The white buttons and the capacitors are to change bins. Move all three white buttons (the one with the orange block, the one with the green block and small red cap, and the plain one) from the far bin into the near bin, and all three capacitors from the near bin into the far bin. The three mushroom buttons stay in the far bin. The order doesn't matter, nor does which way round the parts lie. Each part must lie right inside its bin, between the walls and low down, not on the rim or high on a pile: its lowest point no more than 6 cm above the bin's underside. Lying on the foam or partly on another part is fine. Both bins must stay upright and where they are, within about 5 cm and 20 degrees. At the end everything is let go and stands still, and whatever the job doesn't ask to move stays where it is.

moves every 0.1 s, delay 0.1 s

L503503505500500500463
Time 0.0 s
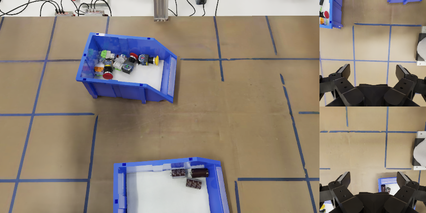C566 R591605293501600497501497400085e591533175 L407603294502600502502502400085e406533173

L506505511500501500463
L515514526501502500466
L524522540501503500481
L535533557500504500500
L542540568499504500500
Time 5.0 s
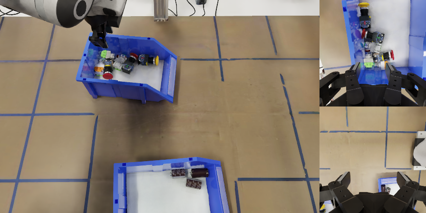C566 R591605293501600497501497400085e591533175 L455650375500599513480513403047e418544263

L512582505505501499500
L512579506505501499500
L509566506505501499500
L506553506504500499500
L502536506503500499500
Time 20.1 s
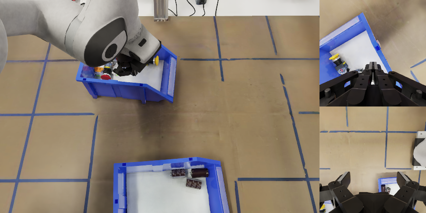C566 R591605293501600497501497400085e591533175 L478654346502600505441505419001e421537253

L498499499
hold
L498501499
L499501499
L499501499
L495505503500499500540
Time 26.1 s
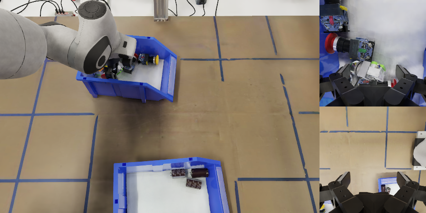C566 R591605293501600497501497400085e591533175 L457688369501599510484510402084e423558275

L506509494489492500500
L508509492488491499500
L509510492488491498500
L510511492487491498500
L511512493488492498500
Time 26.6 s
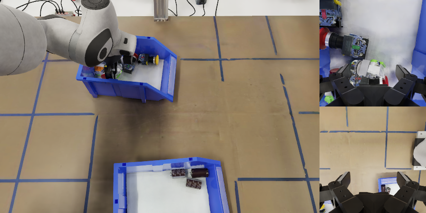C566 R591605293501600497501497400085e591533175 L456687365497600498491498400084e424558275

L512513495489492498500
L512514498492494497500
L513514500494496497500
L513514501496497497500
L512514501496497497500
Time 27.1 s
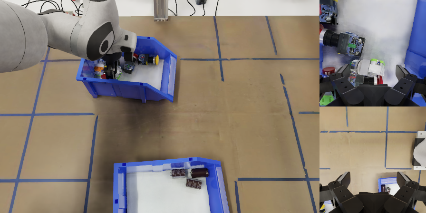C566 R591605293501600497501497400085e591533175 L456687364496600492495491400084e424560276

L512514501497497496500
L512514501497497496500
L511513502497498497500
L507511502498499498500
L504505504
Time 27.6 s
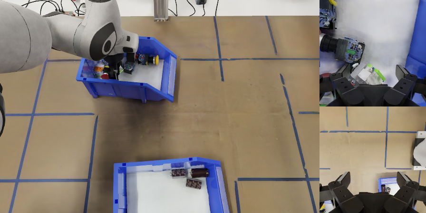C566 R591605293501600497501497400085e591533175 L459690363498599489497489401084e424561277

L501498505
L500494504
L499494502
L498495501
L498496500
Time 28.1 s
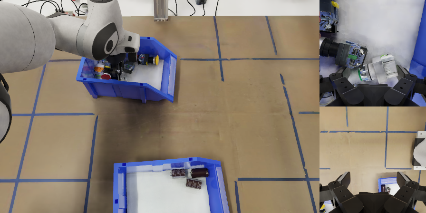C566 R591605293501600497501497400085e591533175 L460691364499599488498488401084e424564278

L498497499
L498497499
L498497499
L498497499
L498497499
L498498498
L499498498
L499499497
L499499497
L499500497
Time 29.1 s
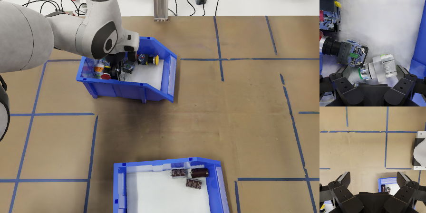C566 R591605293501600497501497400085e591533175 L459690365500599488498488401084e424563278

hold
hold
hold
hold
hold
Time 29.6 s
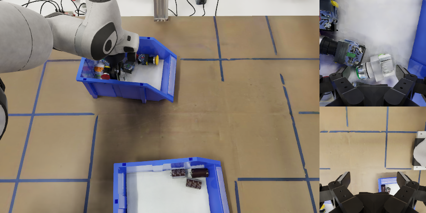C566 R591605293501600497501497400085e591533175 L459690364499599488498488401084e424563278

hold
L501500501499493500500
L503500502498487500500
L504500502497481499500
L505500502496479499500
L504500503497483500500
L503500503497489500500
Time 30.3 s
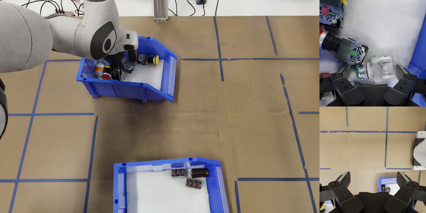C566 R591605293501600497501497400085e591533175 L460690364502599487511487401084e424563278

L503500503497493500500
L504500503497495500500
L503501503498495500460
L503501503498495501460
L503502503498496501460
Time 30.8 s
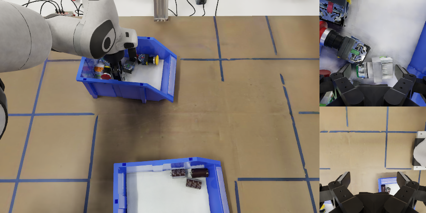C566 R591605293501600497501497400085e591533175 L460690364503599486517486402066e424563278

L503503502499498501460
L503506502499499500460
L502506502500500500460
L501504502500500500460
L501503502
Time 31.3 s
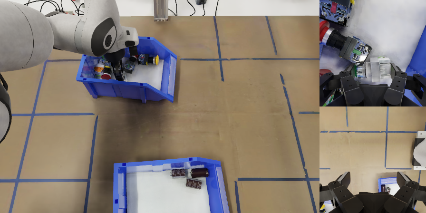C566 R591605293501600497501497400085e591533175 L460690364503599485519485403061e425564278

L501503502
L501503501
L501502501
L501502501
L501502501
L501502501
L501502501
L500502501
L500502501
L500502501
L500502501
L496496497
L493489494
L493473494
L493457494
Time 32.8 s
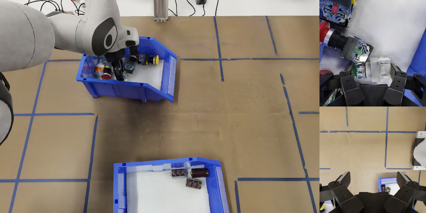C566 R591605293501600497501497400085e591533175 L460690364503599485519485403061e425563278

L495434496500509500490
L498414497500516500490
L508405485500529500490
L517404472500538500490
L525423447501541501490
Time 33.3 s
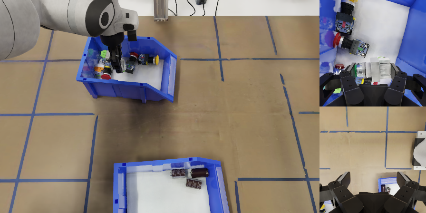C566 R591605293501600497501497400085e591533175 L463669365503599485504484401061e424556273

L529443429501541502490
L529466412501536503490
L525482402501533504490
L521490400502530504490
L519493403504529504490
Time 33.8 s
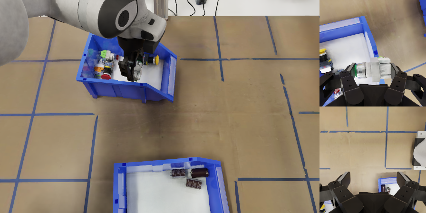C566 R591605293501600497501497400085e591533175 L483653339498598483460483410061e426542257

L518493405504529503490
L518492407505528503490
L517491408505528502490
L517492410505528502490
L517492411505528502490
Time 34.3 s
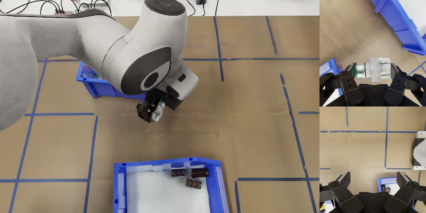C566 R591605293501600497501497400085e591533175 L498653306492598484435483426061e428534242

L518493412505528502490
L518497414505528501490
L518500415505528501490
L516512418504531500490
L514522422504533500490
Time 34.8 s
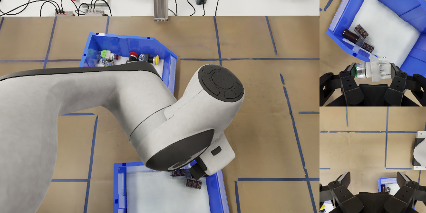C566 R591605293501600497501497400085e591533175 L512653275488599488417484447061e430530232

L508540432504535500490
L503556442505537501490
L498569458504535501490
L496576468502533501490
L493570482500525501490
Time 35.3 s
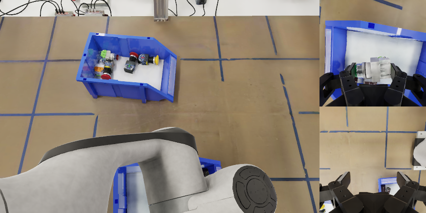C566 R591605293501600497501497400085e591533175 L519670248486599497402486486061e437534232

L492560492500517501490
L492543501501511500490
L494528505502507500490
L496512505503505499490
L497502504504504499490
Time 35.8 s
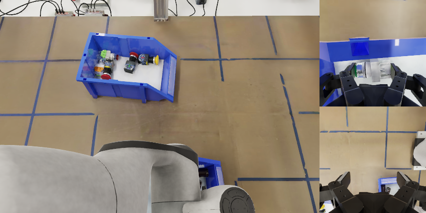C566 R591605293501600497501497400085e591533175 L518689246484599496401484498061e446541241

L497497503504504499490
L496496503504504499490
L495497503504503500516
L494497503504503500516
L494497502503503500516
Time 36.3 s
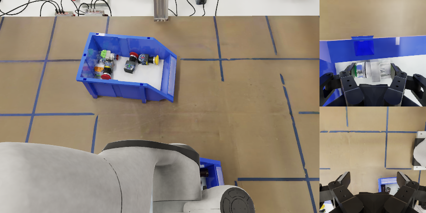C566 R591605293501600497501497400085e591533175 L519689246485599498401485499067e447542242

L494497501502502500510
L494497500
L494497500
L495496500
L497496500
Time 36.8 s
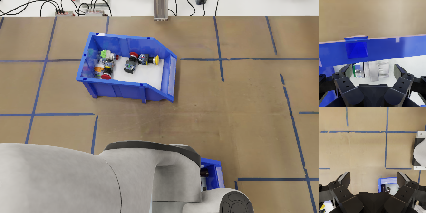C566 R591605293501600497501497400085e591533175 L518689246485599499401485501077e447542241

L498497501
L500498501
hold
hold
hold
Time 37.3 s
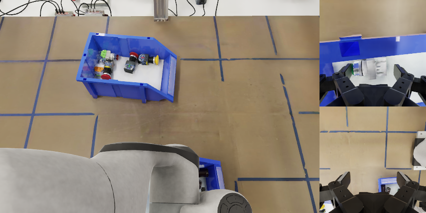C566 R591605293501600497501497400085e591533175 L517688247485599500401485501077e446541240

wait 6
L501502499
L501502499
L501502499
L501502499
L501502499
L501502499
L501502499
L501501499
hold
hold
hold
hold
hold
L499493499
L497485498
L496464503500500500489
L495443508500500500489
L494419519501501501490
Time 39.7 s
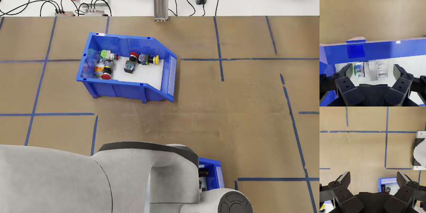C566 R591605293501600497501497400085e591533175 L518684246486599497401486499066e443539238

L494402528503503501500
L501402531504506496500
L508409530505509491500
L509446530504509489500
L507480531503509490500
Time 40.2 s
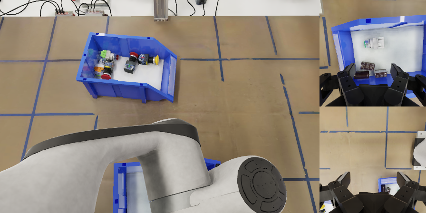C566 R591605293501600497501497400085e591533175 L523656256492600500400492503066e432530228

L501503525501507494500
L498514520499505497500
L496513512499503499500
L496509506499503500500
L497504502500503500500
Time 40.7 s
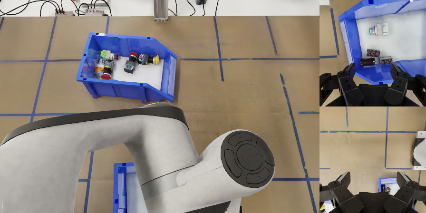C566 R591605293501600497501497400085e591533175 L525654265500600501400500506066e430530228

L498501501501504500500
L498499502501504500500
L498499502501504500500
L497499501
L497499501
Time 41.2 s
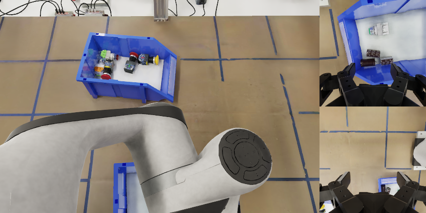C566 R591605293501600497501497400085e591533175 L525655265500600500400500509066e431530229

L498499500
L498499499
L498499499
L498499499
L498499500
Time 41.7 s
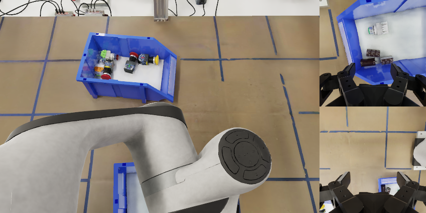C566 R591605293501600497501497400085e591533175 L525655265500600500401500510066e431530229

L498499500
L498498501
L498498501
L498498500
L498498500
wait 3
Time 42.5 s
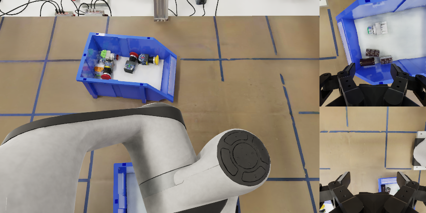C566 R591605293501600497501497400085e591533175 L524654265500600501401500510066e430530228

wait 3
L501507500
L501513500500499500500
L502524500
L503534501499497501500
L505542500498497501500
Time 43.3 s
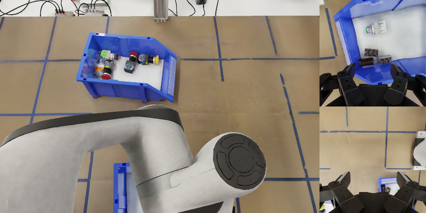C566 R591605293501600497501497400085e591533175 L522657265500600503401499511066e431530229

L508548499497496500500
L510550499497496500500
L510550499497496500500
L510548500497497500500
L510546500498497500500
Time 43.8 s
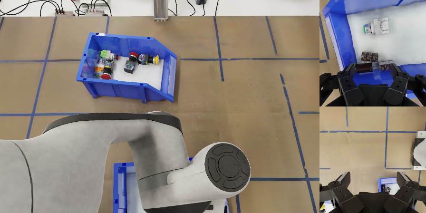C566 R591605293501600497501497400085e591533175 L522670265499600502400499509066e436534236

L511541501498497500500
L511537501498497500500
L512533502498497500500
L511531502
L510529502
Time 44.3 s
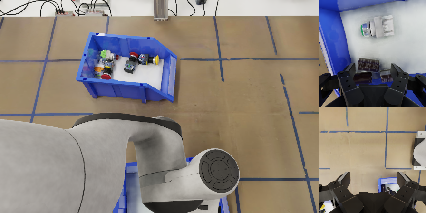C566 R591605293501600497501497400085e591533175 L522681265499600501400499508066e441539242

L509527502
L510521502
L510516502
L510512503
L510510503
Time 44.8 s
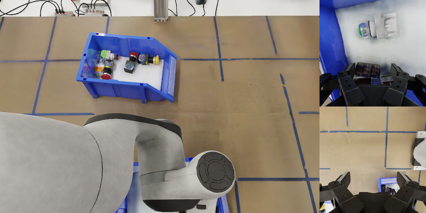C566 R591605293501600497501497400085e591533175 L522686264499600501400499508066e444542245

L510510503500498500460
L510510503500498500460
L509510502499498500460
L506508501499499501460
L503506500499499501460
